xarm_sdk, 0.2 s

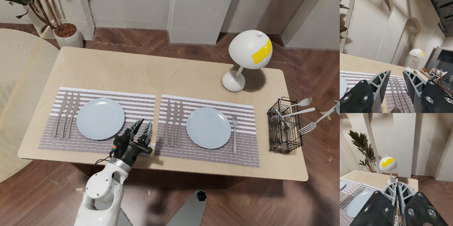R 499 -565 323, 91 30 -28, 29 -95 -9, 4. L 476 40 153, 90 -44 3, -42 -83 36, 29. Camera 148 9 849, 48 -7 -88, 1 -100 9
right.set_servo_cartesian([499.1, -564.8, 322.7, -162.3, -72.6, -0.3])
right.set_gripper_position(36)
left.set_servo_cartesian([476.0, 39.6, 153.3, 85.8, -68.8, 68.0])
left.set_gripper_position(291)

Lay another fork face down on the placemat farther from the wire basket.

right.set_servo_cartesian([500.0, -550.9, 329.1, -178.5, -71.9, 22.5])
right.set_gripper_position(0)
left.set_servo_cartesian([476.3, 18.2, 162.5, 81.7, -66.2, 68.2])
left.set_gripper_position(284)
